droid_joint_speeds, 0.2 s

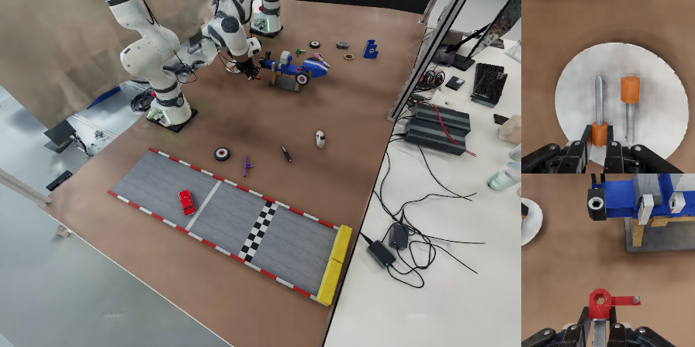R joints -7 -15 60 -158 77 151 -108, 250 -183 127, -3 44 -90, 100 6 -1, 24. L joints -51 31 -39 -129 52 134 -40, 38 35 26, 25 10 -96, -97 0 -26, 18. Camera 846 -1128 869, -28 48 -83, 87 49 -2

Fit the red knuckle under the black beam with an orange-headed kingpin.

[0.03, 0.36, 0.13, 0.15, 0.13, 0.28, -0.15, 1.00, 0.00, 0.00, 0.00, 0.00, 0.00, 0.00, 0.00, 1.00]
